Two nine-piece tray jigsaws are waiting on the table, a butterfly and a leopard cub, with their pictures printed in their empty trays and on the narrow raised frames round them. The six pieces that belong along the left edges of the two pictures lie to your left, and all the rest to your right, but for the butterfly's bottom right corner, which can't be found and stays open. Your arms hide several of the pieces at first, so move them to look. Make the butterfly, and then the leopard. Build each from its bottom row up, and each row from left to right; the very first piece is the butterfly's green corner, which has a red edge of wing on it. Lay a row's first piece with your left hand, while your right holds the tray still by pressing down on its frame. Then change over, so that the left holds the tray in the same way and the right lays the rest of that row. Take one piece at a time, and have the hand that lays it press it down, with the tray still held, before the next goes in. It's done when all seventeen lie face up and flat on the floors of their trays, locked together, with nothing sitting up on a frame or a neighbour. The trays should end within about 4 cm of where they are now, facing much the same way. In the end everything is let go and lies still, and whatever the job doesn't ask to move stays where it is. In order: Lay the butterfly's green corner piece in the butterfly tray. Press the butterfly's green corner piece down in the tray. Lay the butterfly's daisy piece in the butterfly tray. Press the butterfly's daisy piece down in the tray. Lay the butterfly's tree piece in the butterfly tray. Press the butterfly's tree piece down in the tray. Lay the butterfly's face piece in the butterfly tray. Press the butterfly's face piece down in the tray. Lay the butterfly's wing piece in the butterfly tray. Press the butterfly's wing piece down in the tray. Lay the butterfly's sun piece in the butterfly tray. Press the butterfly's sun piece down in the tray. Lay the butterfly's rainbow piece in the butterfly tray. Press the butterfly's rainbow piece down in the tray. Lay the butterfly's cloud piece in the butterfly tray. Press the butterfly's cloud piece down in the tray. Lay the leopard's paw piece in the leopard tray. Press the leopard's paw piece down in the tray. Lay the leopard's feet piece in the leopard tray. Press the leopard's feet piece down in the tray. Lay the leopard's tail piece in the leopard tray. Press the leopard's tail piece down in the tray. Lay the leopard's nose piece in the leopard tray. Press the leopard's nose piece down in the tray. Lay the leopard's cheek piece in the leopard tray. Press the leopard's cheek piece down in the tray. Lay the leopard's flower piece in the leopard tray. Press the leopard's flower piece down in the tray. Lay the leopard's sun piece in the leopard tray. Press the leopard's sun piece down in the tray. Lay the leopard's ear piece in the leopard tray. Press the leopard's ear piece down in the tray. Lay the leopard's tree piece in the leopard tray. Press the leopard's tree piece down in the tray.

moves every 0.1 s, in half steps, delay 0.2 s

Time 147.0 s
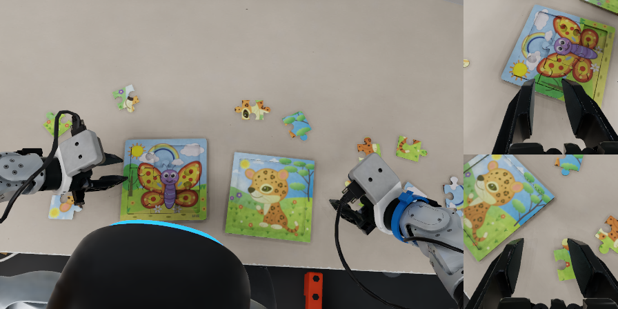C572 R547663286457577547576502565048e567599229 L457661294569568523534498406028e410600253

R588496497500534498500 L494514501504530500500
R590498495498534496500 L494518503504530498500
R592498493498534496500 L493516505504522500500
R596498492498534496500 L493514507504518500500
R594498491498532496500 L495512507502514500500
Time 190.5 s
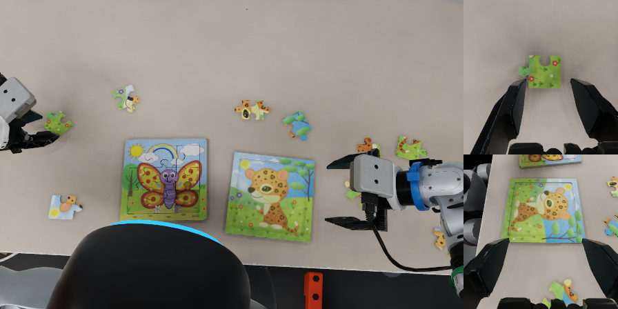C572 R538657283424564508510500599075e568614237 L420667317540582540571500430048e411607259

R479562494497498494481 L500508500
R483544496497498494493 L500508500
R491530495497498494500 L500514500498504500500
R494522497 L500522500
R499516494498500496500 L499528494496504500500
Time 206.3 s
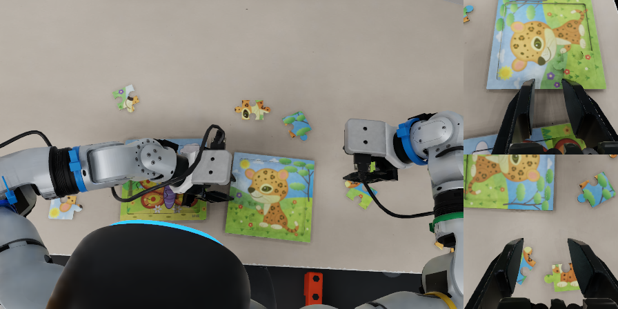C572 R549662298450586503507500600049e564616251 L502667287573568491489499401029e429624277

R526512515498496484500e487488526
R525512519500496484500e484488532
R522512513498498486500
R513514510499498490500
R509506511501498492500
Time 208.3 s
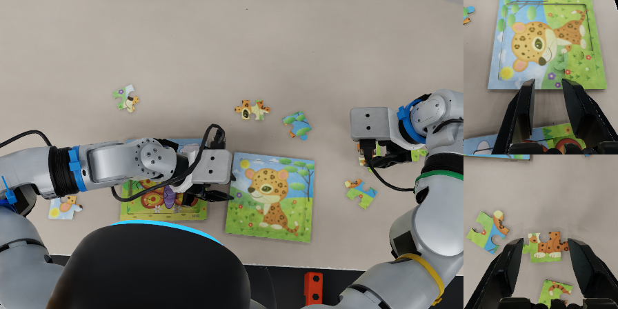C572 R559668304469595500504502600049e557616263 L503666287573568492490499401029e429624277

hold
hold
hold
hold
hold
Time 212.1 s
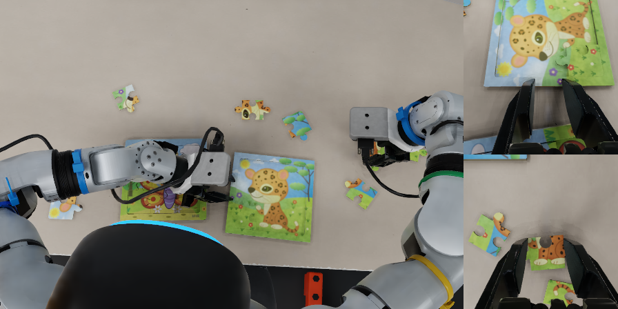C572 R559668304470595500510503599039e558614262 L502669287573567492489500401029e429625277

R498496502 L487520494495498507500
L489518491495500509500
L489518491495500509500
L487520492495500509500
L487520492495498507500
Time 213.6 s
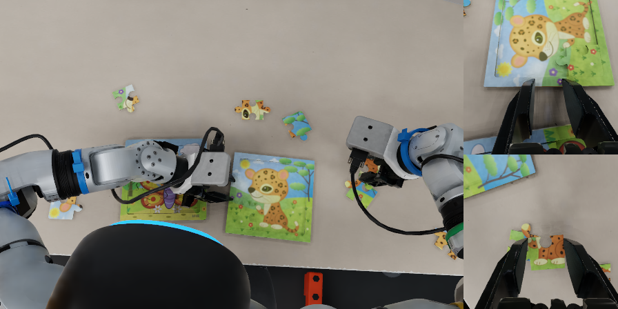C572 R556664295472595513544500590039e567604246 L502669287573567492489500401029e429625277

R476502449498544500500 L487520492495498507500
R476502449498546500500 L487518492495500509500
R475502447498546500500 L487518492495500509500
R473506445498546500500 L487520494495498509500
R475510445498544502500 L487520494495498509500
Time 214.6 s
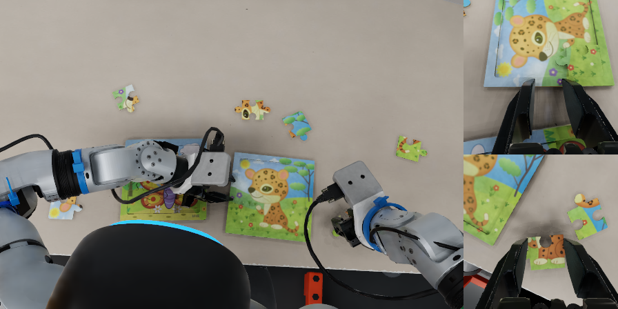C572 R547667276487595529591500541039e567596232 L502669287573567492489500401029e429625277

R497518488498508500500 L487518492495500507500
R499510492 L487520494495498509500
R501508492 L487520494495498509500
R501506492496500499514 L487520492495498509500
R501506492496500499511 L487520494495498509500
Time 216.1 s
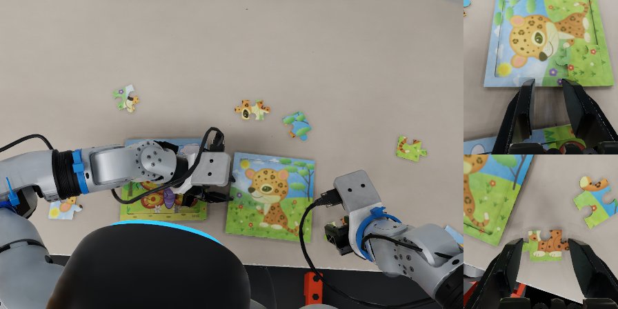C572 R546668273489595529594501534050e567596230 L502669287573567492489500401029e429625277

R504496501508454503500 L487520494495498509500
R506498499508454503500 L487520494495498509500
R506500499506454503500 L487520494495498509500
R508500499506454503500 L487520494495498509500
R506500499507452505500 L487520494495498509500
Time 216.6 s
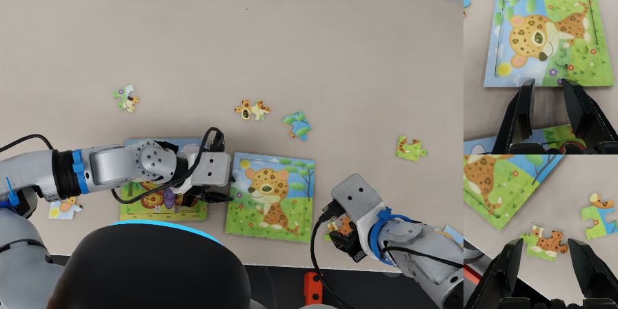C572 R546666272477593528579501561050e566594228 L502669287573567492489500401029e429625277

R508500499507454505500 L487518494495498507500
R508498499507454505500 L487518494495498507500
R506500499505454505500 L487518492495498507500
R506500497505454507500 L487520492495498509500
R506500497505454507500 L487520494495498509500
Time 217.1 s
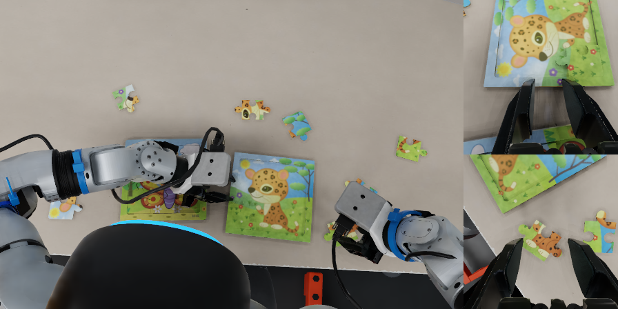C572 R547666272464591522554501584050e566594228 L502669287573567492489500401029e429625277

R507498495503454506500 L487520494495498509500
R508498497503454506500 L487520494495498509500
R510498497503454506500 L487520494495498509500
R510498499503454508500 L487520494495498509500
R510496499503456508500 L487520494495498509500
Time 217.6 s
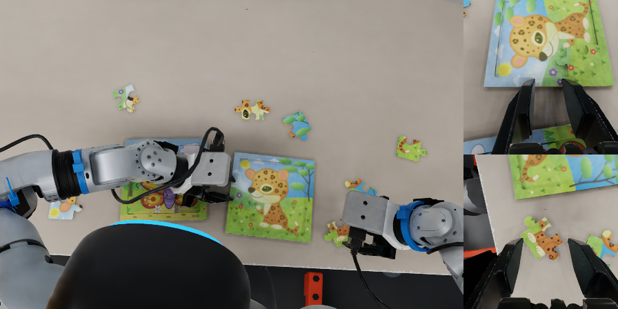C572 R548667271453588509522502598050e567598231 L502669287574567492489500401029e429625277

R510496501503456508500 L487520494495498509500
R510494503503456506500 L487520494495498509500
R508494503503456506500 L487520494495498509500
R510492503503456506500 L487520494495498509500
R508492503501456508500e497540529 L487520494495498509500
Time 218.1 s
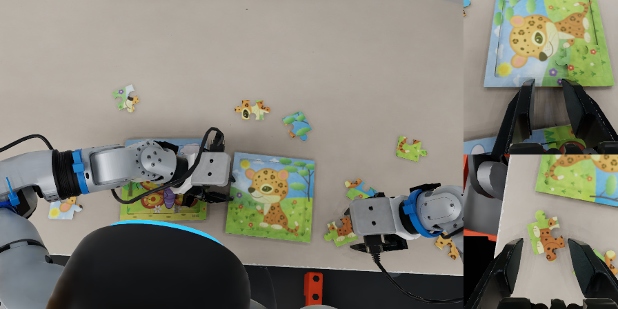C572 R549667270447584491487502599050e568604237 L502669287573567492489500401029e429625277

R509496505501464506500e495538527 L487520494495498509500
R509500509502472504500 L487520494495498509500
R509498509504486501500 L487518494495498509500
R505496507504494501500 L487520494495498509500
R503494506 L487520494495498509500
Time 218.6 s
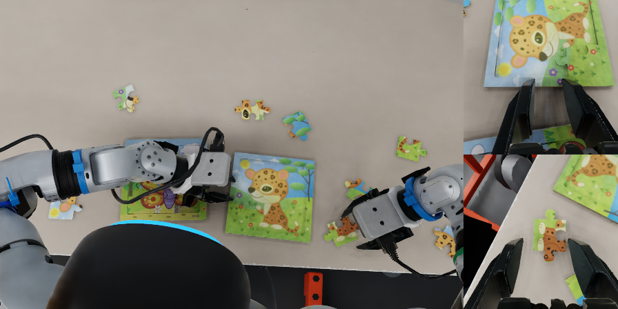C572 R550668269447581475460502592050e568612242 L502669287573567492489500401029e429625277

R501494506 L487520494495498509500
R501494506 L487520494495498507500
R501494506 L487520494495498507500
R499496506 L487518494495498507500
R500496504 L487518492495500509500
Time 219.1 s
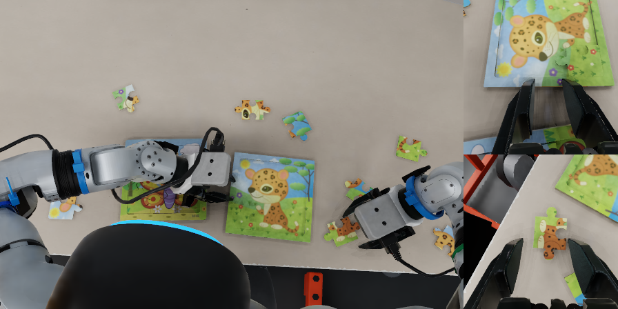C572 R550668269448581475458502591050e567613243 L502669287573567492489500401029e429625277

L487518492495500509500
L487520492495498509500
L487520494495498509500
L487520494495498509500
L487520494495498509500
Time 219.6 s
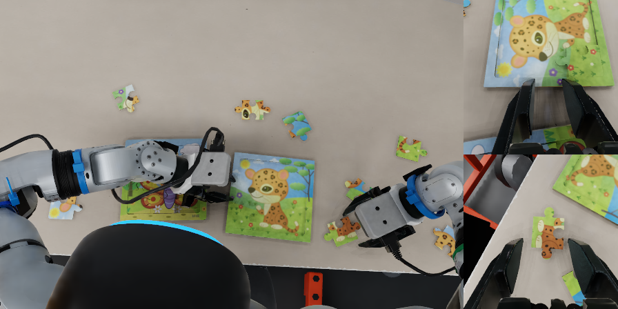C572 R550667270447581475459501591050e567612243 L502669287573567492489500401029e429625277

R500504502500504498500 L487520494495498509500
R499508504500508498500 L487520494495498509500
R499518504500510500500 L487520494495498509500
R498526500500510500500 L487520494495498509500
R500526496498506500500 L487520494495498509500
R501524492 L487520494495498509500
R499518492 L487520494495498507500
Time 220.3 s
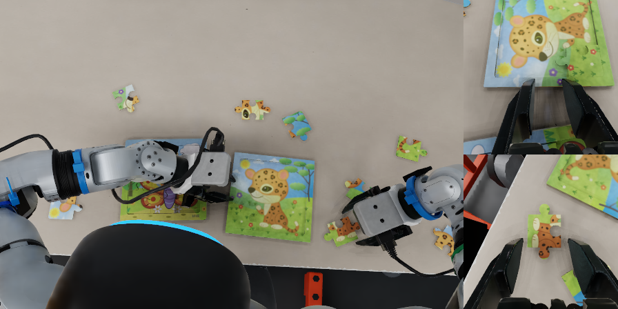C572 R550670271446581479464500593050e567613243 L502669287573567492489500401029e429625277

R501512492 L487520494495498509500
R499508494496500499485 L487518494495498509500
R499508494496500499485 L487518492495498509500
R500508496496500499491 L487520494495498509500
R498508496 L487520494495498509500
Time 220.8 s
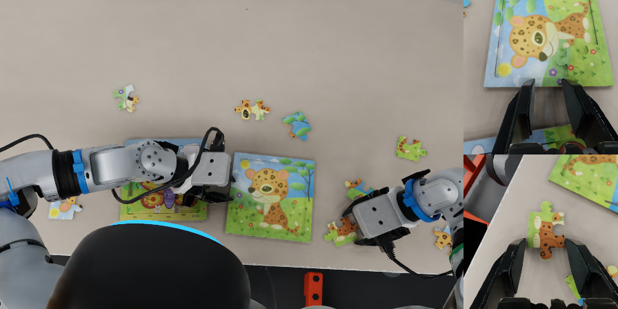C572 R550671270446582479464500593041e567614243 L502669287573567492489500401029e429625277

R498508496 L487520494495498509500
R497508494 L487520494495498509500
R498500498498500500507 L487520494495498509500
R496492499 L487520494495498507500
R498482498 L487520494495498507500
R498470498 L487518494495498507500
R498478498e502476500 L487518492495500509500
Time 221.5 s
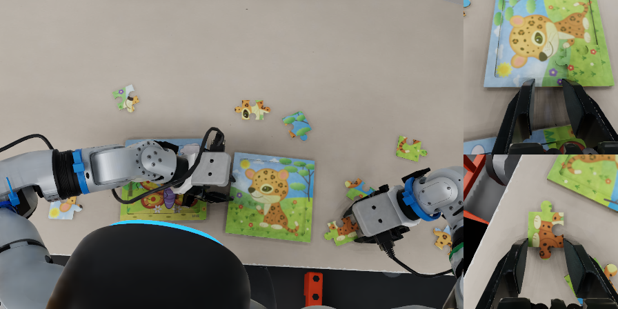C572 R550671271447582479465501594038e567614243 L502669287573567492489500401029e429625277

R496488499e500484502 L487518492495500509500
R497500492 L487520492495498509500
R497504492 L487520494495498509500
R500502496 L485520494495498509500
R500502496 L485520494495498509500
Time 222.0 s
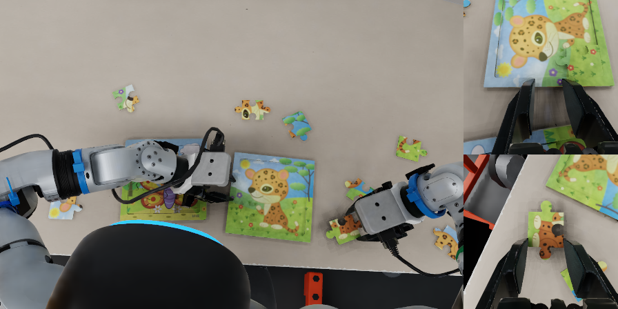C572 R550667271447582479465501594038e568611243 L502669287573567492489500401029e429625277

L487520494495498507500
L485520494495498509500
L487520494495498509500
L487520492495498509500
L485520494495498509500
L485520494495498509500
L485520494495498509500
R480486502502508500500 L485520494495498509500
R462474505502516500500 L485520494495498509500
R438474508500522500500 L487520494495498509500
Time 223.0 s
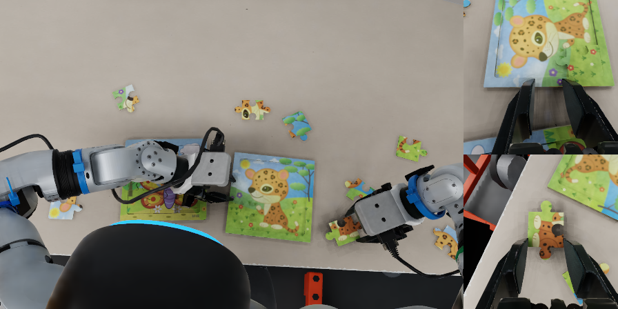C572 R550667271446582479465501594038e568610243 L502669287573567492489500401029e429625277

R423484510498524500500 L485520494495498509500
R430490507498522500500 L485520494495498509500
R428496507500522498500 L485520494495498509500
R429498509500522500500 L485520494495498509500
R431500509500520498500 L485520494495498509500
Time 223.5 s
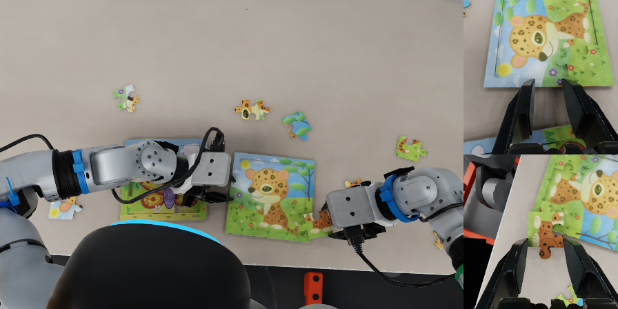C572 R537663272443581488481501598038e568604239 L502669287573567492489500401029e429625277

R447506509500520498500 L485520494495498509500
R457512507502518498500 L485520494495498509500
R466514506502514500500 L485520494495498509500
R472512505502512500500 L485520494495498509500
R478512503500510500500 L485520494495498509500
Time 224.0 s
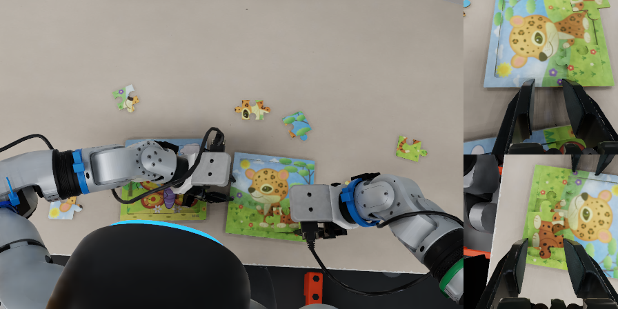C572 R525664274443582497496501600038e568603239 L502669287573567492489500401029e429625277

R484508500500506500500 L485520494495498509500
R488510499500506500500 L485520494495498509500
R488510499500506500500 L485520494495498509500
R486512500500506500500 L485520494495498509500
R486512500500506500500 L485520494495498509500
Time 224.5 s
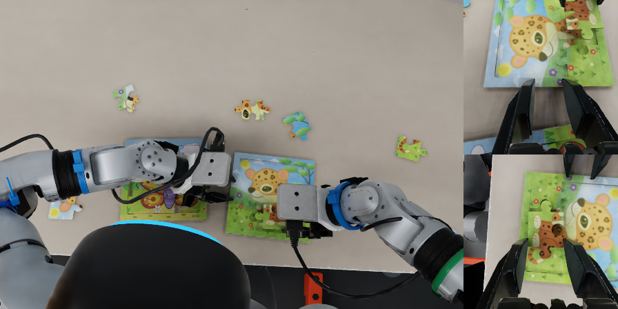C572 R521667275442582501503501600038e568605240 L502669287573567492489500401029e429625277

R492508499 L485520494495498509500
R496504499 L485520494495498509500
L485520494495498509500
L485520494495498509500
L485520494495498509500
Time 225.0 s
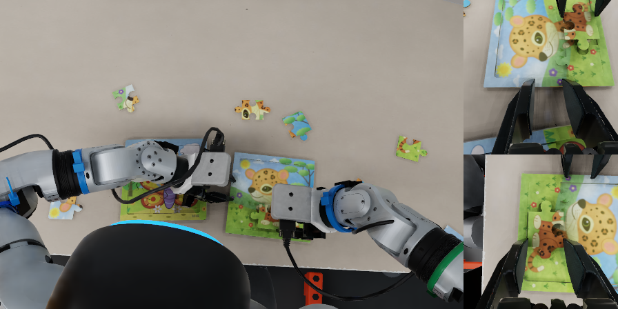C572 R520668275442582503507501600038e568606241 L502669287573567492489500401029e429625277

L485520494495498509500
L485520494495498509500
L485520494495498509500
L485520494495498509500
L485520494495498509500
L485520494495498509500
L485520494495498509500
L485520494495498509500
R500496500 L485520494495498509500
R500492498 L485520494495498509500
R500498500 L485520494495498509500
R500506502 L485520494495498509500
R500512502 L485520494495498509500
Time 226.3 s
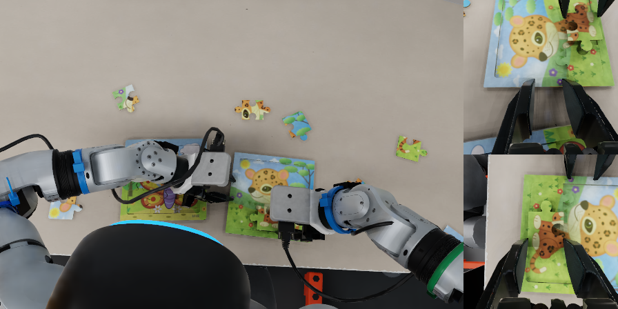C572 R519668274442582503507501600038e568606241 L502669287573567492489500401029e429625277

R502510502 L485520494495498509500
R502506502 L485520494495498509500
L485520494495498509500
L485520494495498509500
L485520494495498509500
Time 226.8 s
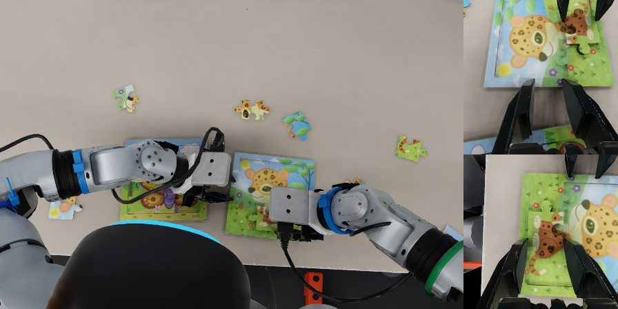C572 R519670274442582503507501600038e568607242 L502669287573567492489500401029e429625277

L485520494495498509500
L485520494495498509500
L485520494495498509500
L485520494495498509500
L485520494495498509500
L485520494495498509500
L485520494495498509500
L485520494495498509500
L485520494495498509500
R500500500500500500514 L485520494495498509500
R500500500500500500510 L485520494495498509500
R500500500500500500505 L485520494495498509500
L485520494495498509500
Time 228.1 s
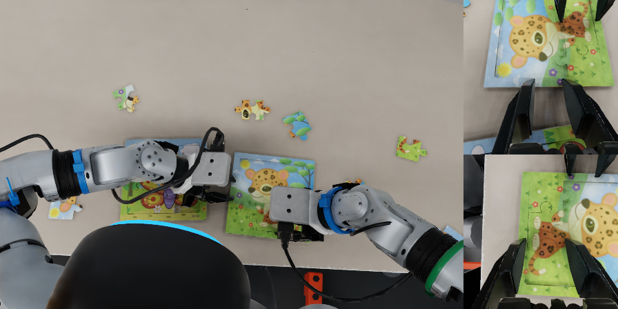C572 R519670275442582503507501600046e568607242 L502669287573567492489500401029e429625277

L485520494495498509500
L485520494495498509500
R500490500 L485520494495498509500
R500482500 L485520494495498509500
R488486499500500500460 L485520494495498509500
R476492499500500500460 L485520494495498509500
R478498499500500500473 L485520494495498509500
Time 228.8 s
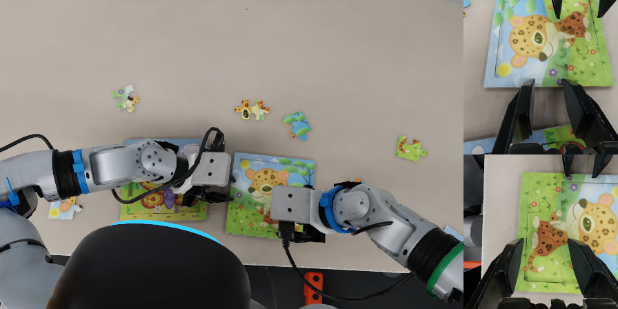C572 R520668275443582503507500600042e568606242 L502669287573567492489500401029e429625277

R486502500500500500493 L485520494495498509500
R488506501 L485520494495498509500
R490508501 L485520494495498509500
R496512500 L485520494495498509500
R504514498 L485520494495498509500
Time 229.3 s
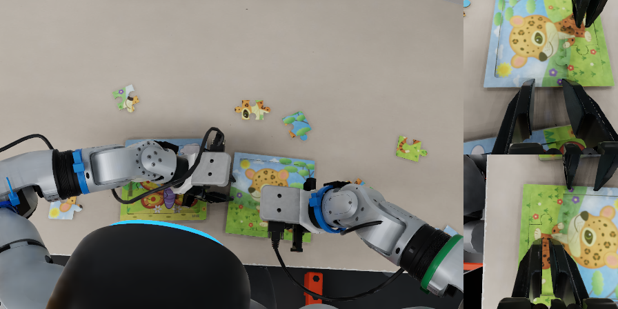C572 R516669275443582503506500600007e568607243 L502669287573567492489500401029e429625277

R505516495498502498500 L485520494495498509500
R507512495498502498500 L485520494495498509500
R509512495496504497500 L485520494495498509500
R509512493495504495500 L485520494495498509500
R511514491493504495500 L485520494495498509500
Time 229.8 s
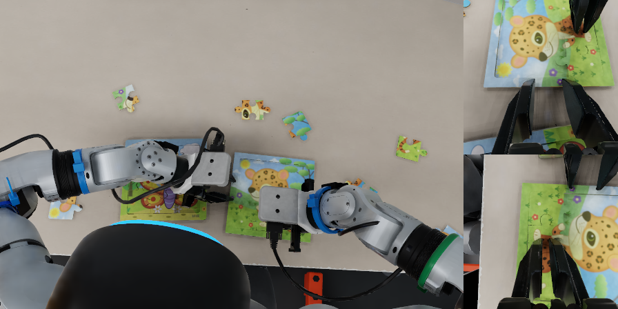C572 R515670275442581503506500600007e567608244 L502669287573567492489500401029e429625277

R509512491493504495500 L485520494495498509500
R509512493493504495500 L485520494495498509500
R509512491494502497500 L485520494495498509500
R509512493496504497500 L485520494495498509500
R509512491496502497500 L485520494495498509500
R509512491495502495500 L485520494495498509500
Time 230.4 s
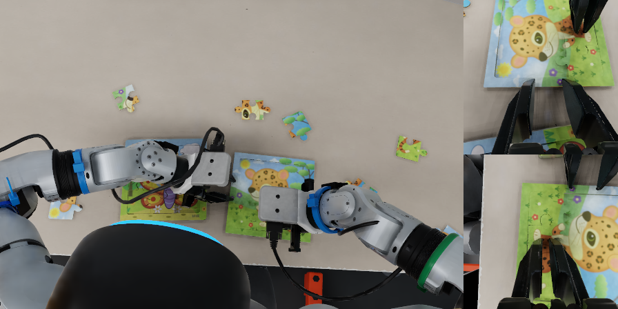C572 R515670275442581503506501600007e567608244 L502669287573567492489500401029e429625277

R509512493495504495500 L485520494495498509500
R509512493495504495500 L485520494495498509500
R509512493495504495500 L485520494495498509500
R509512493496504497500 L485520494495498509500
R509512493496504497500 L485520494495498509500
R509512493496504497500 L485520494495498509500
